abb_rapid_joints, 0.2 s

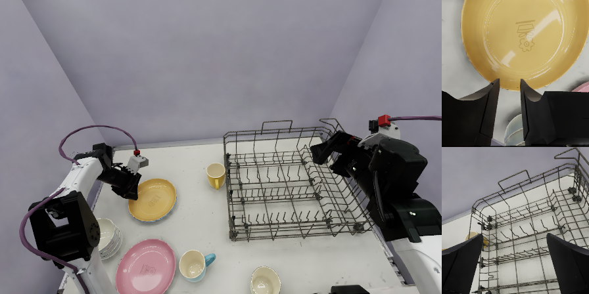R joints -2 55 67 -25 1 23, 325 -299 369, 97 -4 -23, -13 -92 -38, 88. L joints 13 119 99 -62 23 50, 413 352 88, 23 -36 -91, -65 -75 13, 27. Camera -44 15 812, 69 -3 -73, -7 -100 -3
T_ROB_R: MoveAbsJ [-1.5,54.9,67.0,-25.0,1.1,23.0], vmax, fine, tool0;
T_ROB_R: g_MoveTo 88.2;
T_ROB_L: MoveAbsJ [12.8,119.1,99.3,-61.8,23.4,50.2], vmax, fine, tool0;
T_ROB_L: g_MoveTo 27.3;

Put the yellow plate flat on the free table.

T_ROB_L: MoveAbsJ [13.8,120.7,100.5,-53.2,23.0,44.5], vmax, fine, tool0;
T_ROB_L: g_MoveTo 27.9;
